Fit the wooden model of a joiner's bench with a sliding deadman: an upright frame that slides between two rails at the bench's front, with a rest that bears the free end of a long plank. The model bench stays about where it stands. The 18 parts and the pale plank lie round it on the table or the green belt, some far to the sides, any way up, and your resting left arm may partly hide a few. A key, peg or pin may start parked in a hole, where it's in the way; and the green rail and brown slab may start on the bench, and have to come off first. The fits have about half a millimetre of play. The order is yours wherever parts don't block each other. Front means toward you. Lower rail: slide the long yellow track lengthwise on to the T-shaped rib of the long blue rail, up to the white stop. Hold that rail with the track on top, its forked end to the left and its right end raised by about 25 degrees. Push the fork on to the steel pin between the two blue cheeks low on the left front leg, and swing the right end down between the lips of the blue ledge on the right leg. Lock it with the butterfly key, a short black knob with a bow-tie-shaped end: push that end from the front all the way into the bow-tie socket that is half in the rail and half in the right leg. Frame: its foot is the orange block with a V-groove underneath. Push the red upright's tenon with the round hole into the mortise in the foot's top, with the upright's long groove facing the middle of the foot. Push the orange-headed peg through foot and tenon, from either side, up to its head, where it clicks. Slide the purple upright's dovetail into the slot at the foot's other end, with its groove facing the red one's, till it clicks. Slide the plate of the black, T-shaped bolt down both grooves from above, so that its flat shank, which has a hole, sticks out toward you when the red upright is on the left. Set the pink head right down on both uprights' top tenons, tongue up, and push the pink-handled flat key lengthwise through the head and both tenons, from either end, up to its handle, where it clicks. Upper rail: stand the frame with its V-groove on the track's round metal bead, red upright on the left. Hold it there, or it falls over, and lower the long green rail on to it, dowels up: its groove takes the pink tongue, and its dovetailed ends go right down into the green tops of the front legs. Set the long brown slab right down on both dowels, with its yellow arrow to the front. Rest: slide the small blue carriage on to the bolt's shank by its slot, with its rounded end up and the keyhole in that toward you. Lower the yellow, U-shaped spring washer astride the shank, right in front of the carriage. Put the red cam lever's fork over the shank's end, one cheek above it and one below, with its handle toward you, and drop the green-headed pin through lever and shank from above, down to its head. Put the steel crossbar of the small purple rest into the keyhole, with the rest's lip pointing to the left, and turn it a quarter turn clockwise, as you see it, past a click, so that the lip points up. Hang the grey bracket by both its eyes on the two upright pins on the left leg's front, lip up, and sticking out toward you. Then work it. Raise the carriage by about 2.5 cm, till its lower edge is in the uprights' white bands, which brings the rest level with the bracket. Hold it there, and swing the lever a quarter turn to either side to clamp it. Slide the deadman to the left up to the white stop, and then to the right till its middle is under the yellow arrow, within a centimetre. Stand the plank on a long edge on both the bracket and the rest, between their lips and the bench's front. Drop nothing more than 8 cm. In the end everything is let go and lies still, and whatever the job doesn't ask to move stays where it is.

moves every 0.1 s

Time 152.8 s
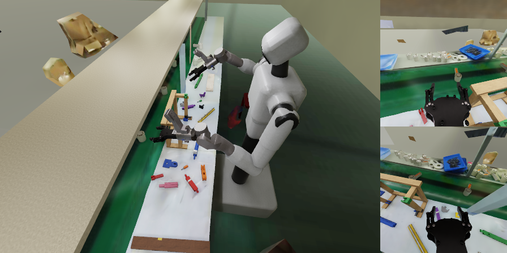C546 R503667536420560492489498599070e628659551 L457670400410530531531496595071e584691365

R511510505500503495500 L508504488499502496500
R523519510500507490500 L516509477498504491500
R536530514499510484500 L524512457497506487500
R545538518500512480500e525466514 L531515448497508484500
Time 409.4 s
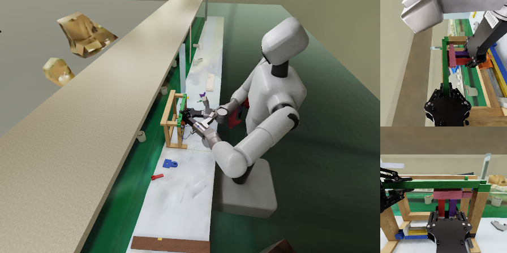C546 R490696472401500511511500599049e607685523 L489675449437500578501600501017e543632332

L500505500499500499490
L500506500
L500506500
L500507500
L500500500500500500490
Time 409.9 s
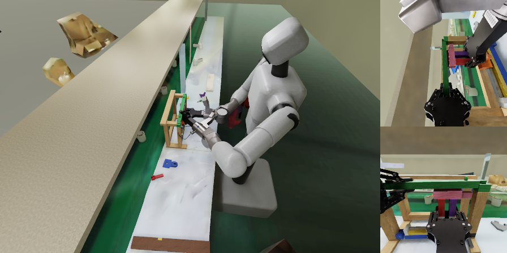C546 R490696472401500511511500599049e607685523 L489676449437500578501600501017e543632333

L500500500
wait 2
L500502500
L500504500499500499490
L500505500
L500506500
L500507500
L500508500
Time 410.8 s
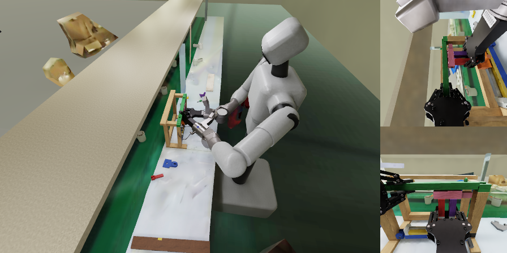C546 R490696472401500511511500599049e607685523 L489677449437500578501600501017e543632333

L501506500
L501505500
L501505499
L501505499
L501505500
L501505499
L501505499
L501505500
R500500500500500501514 L501505500499500499514
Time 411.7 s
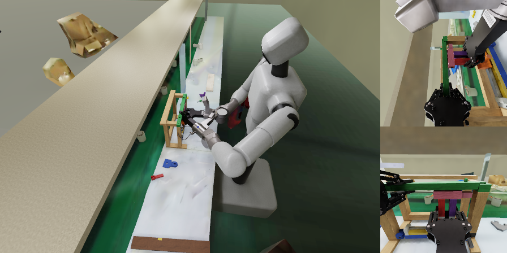C546 R490696472401499511511500599050e607685523 L489677449437500578501600501018e543633333

R500500500500500501512 L501505499499500499511
R500500500500500500509 L501505499499500499509
L500502499
L500502499
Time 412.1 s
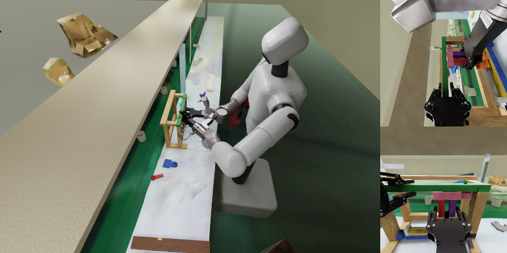C546 R490696472401499511511500599060e607685523 L489678449437501578501600500027e543633333

hold
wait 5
R506501499 L506499493
R512501499 L512497486
R517501498 L516497480
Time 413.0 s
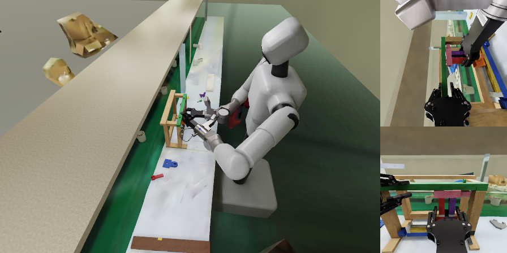C546 R493696471401499511511501599060e609685524 L492678445437501578502600500027e546632330

R519501498 L516497478
R517501498 L514500474497500500534
R514502499 L511502473494500500534
R509501499e513502497 L508505463491501500522
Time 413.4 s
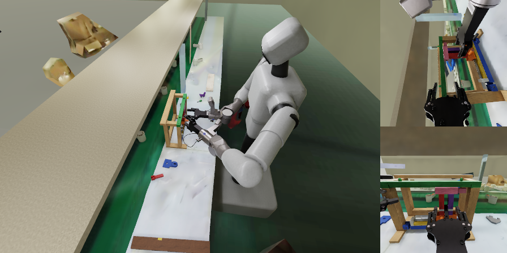C546 R498696471401499511511500599060e612684525 L498679435438506578502600493057e555628321

R506501499e512503496 L508507455489501500505e548490464
R504501500 L503511444486500500500e561493463
L500513439484500500500
L496515437482500500500
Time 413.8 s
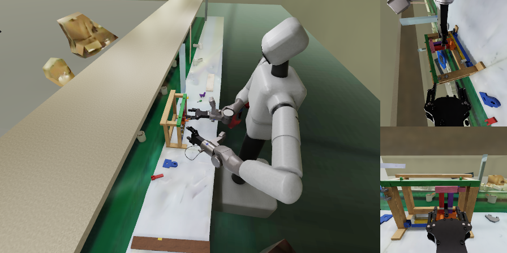C546 R500697471401499511511500599060e615685524 L501686413441525577503596471059e576624308

L494515438482501500500
L492515437482501501500
L490515437481500501500
Re505502496 L490514437481500501500
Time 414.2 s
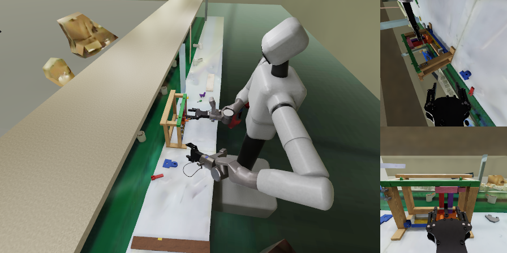C546 R500696471401499511511500599060e615685524 L500695388444546569502584445059e594623304

Re506502496 L490513438482501501500
L490514437482501501500e513496499
L490514438482501501500e508494500
L492516438481501500500
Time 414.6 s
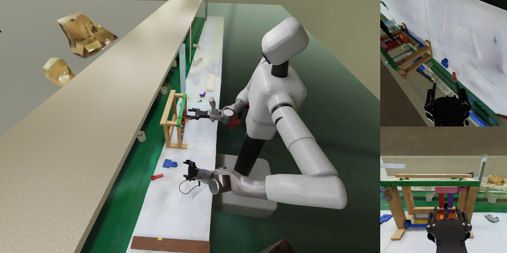C546 R500697471401499511511500599060e616685523 L497702363446563555500566425059e600622304

L492516437481501499500
L490513437482501500500
L489512438483501500500
L490512439483502500500
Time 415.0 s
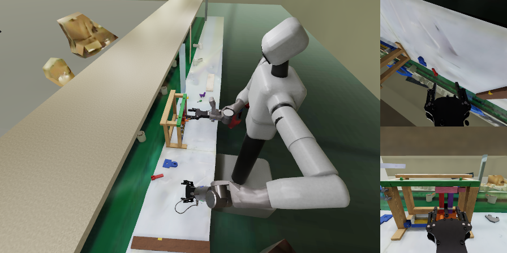C546 R500697471401499511511500599060e616685523 L494709337448577538499544410059e600622304

L490513439482502500500
L490513439482501500500
L490512440483502500500
L491511440484502500500
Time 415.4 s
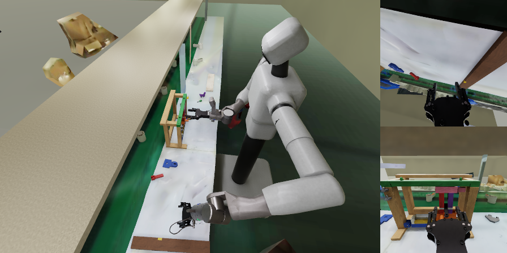C546 R500697471401499511511500599060e616685523 L492714314449584521496522402059e596622304

L492511439484502500500
L494509449487501499500
L496507458490500499500
Re504502497 L497504473494501500500
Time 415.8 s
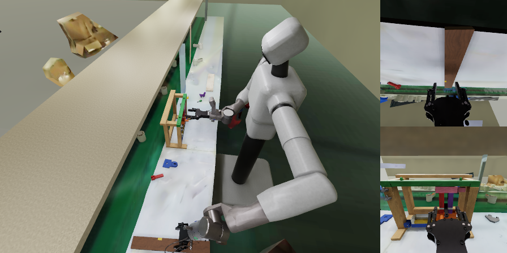C546 R500696470401499511511500599060e617686523 L489718291450587504495502400059e591622304

Re504502497 L499503482496501500500
L499501492
L498500499
L498500502
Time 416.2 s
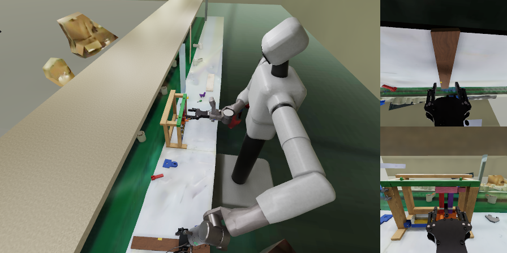C546 R500697471401499511511500599060e617686522 L489718288450587502494499400059e589622305

L499500502
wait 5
L494507501
L490513502501501500500
L491515502
L496509499
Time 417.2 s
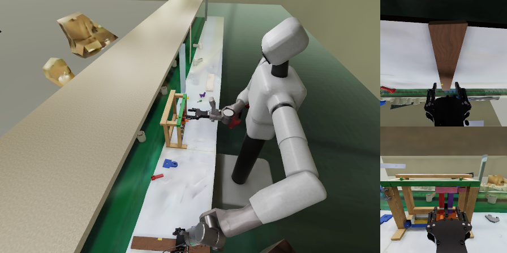C546 R500697471401499511511500599060e617686522 L486722289450586504493500400059e584623305

L497508499
L495507500
L496508501
L496507500
